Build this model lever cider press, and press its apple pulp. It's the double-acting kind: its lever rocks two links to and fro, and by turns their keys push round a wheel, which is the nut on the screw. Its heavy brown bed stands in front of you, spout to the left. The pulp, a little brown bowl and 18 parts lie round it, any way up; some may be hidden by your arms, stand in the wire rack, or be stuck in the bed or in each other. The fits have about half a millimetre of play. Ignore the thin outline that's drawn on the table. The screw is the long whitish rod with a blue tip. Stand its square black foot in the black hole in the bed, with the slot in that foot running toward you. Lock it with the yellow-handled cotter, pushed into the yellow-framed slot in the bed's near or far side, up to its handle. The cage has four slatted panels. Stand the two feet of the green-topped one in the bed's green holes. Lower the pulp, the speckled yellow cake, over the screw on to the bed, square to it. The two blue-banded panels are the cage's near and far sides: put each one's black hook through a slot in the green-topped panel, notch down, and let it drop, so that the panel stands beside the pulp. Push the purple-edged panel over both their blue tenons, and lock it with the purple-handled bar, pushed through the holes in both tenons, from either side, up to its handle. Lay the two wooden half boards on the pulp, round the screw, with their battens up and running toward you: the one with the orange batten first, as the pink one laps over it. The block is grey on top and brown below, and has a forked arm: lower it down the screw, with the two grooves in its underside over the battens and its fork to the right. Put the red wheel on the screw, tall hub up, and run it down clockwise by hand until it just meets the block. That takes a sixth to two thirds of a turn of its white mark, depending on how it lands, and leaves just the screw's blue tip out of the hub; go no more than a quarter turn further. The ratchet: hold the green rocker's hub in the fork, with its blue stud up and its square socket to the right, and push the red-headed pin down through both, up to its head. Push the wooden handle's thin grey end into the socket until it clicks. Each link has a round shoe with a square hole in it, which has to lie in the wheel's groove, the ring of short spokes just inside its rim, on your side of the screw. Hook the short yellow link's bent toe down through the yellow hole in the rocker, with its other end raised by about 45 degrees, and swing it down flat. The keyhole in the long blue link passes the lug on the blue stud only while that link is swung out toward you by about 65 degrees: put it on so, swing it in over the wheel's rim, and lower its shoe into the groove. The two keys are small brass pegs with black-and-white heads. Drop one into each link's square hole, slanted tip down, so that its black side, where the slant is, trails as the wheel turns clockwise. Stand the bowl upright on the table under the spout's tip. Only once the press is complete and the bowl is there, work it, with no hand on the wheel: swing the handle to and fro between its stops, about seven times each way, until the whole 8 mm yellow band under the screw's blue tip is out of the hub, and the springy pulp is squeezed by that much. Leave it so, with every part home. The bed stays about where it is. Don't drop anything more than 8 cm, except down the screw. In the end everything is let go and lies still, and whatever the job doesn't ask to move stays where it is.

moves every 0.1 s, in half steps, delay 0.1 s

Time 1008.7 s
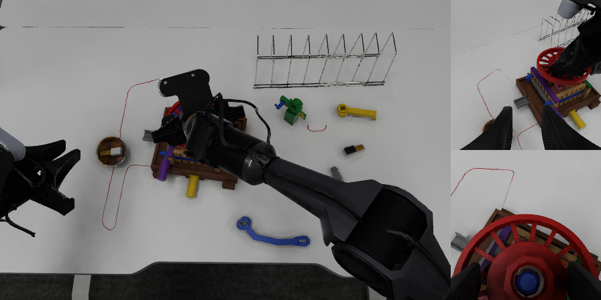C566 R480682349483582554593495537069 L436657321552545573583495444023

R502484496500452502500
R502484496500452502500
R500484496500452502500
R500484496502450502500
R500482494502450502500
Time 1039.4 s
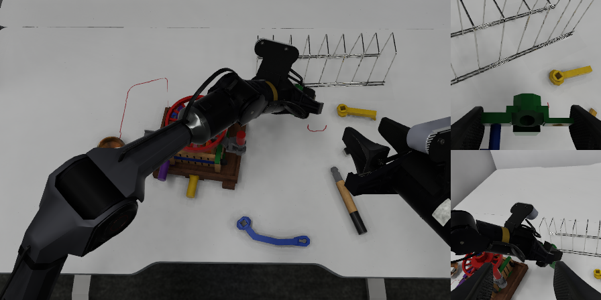C566 R540625315462541583593517533049 L530685362552570548584468455068

R486510503514478459500 L497444476469478471490
R486514501512478459500 L497448472467478471490
R486518501512478459500 L497452470467478471490
R486522499512476459500 L497452468467480471490
R486530497510476459500 L496456466465482474490
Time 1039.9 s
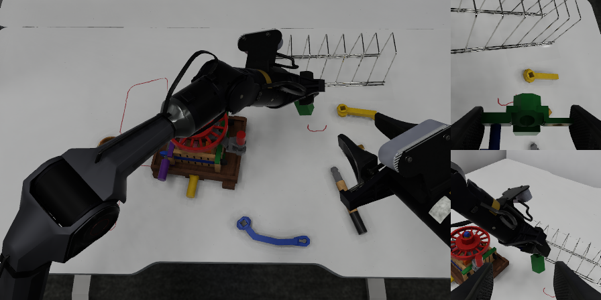C566 R539627315462541583587486547049 L531674355558569542581444480068

R486538495508474458500 L496460464463482476490
R486544495506474458500 L496464460463482476490
R486548493506474458500 L494466458461482478490
R490556492504474458500 L494470456461484478490
R490562490502474458500 L494472456459484480490
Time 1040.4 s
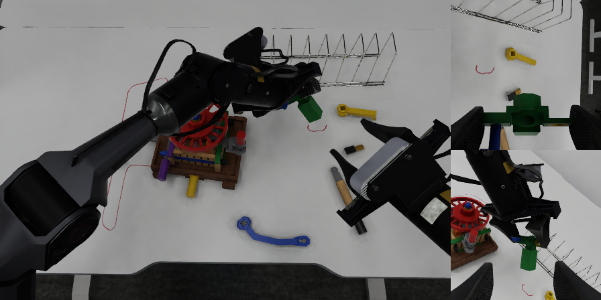C566 R537634313460545580569458558049 L531666347564569533571430508068

R491576484496474460500 L494478456461486482490
R495588480492476462500 L494480456461486482490
R495576482491482472500 L496486466471490487490
R495548488491490484500 L496486464469492487490
R496524494494496494500 L494486458465490488490
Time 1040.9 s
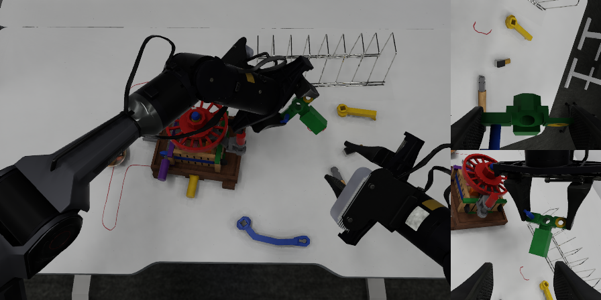C566 R537647310460554574547442567049 L531660338569569522561428534068

R496512498494498498500 L492486450459488486490
R496512498494500498500 L492486446457488486490
R496512498 L492488448459490488490
R496510498 L494490454463492490490
R498508498 L494492460470492491490
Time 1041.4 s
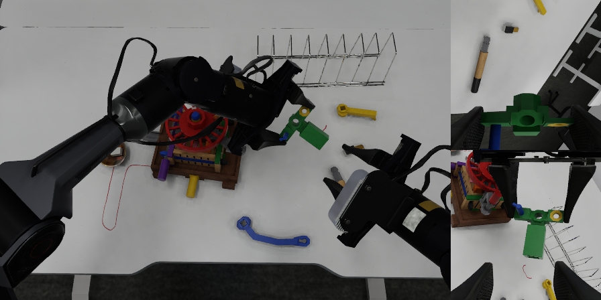C566 R537648310461556573546443568049 L529657327574567509550437559068

R500506498 L497494474480496493490
L497494480484496495490
L497494482486498495490
L497494478484496497490
L497496478484498497490
